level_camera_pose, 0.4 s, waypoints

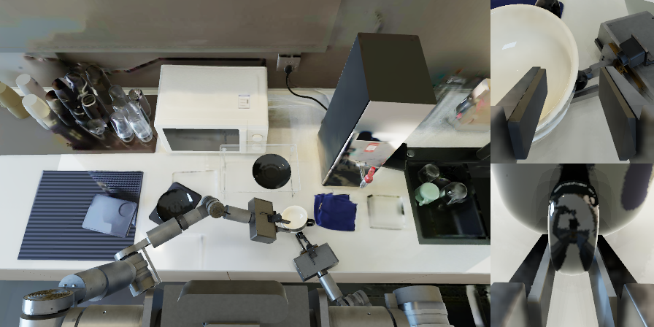R 218 1347 300, -42 19 89, 91 -1 42, 15. L 156 1249 317, 86 51 -6, 5 -20 -98, 28. Camera 1368, 0 91 42, 100 0 0
R554837325458519589591499542015 L539812329586551494505480402028

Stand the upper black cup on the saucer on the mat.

R555837325458519589591499543000 L548818328586550494505480402028
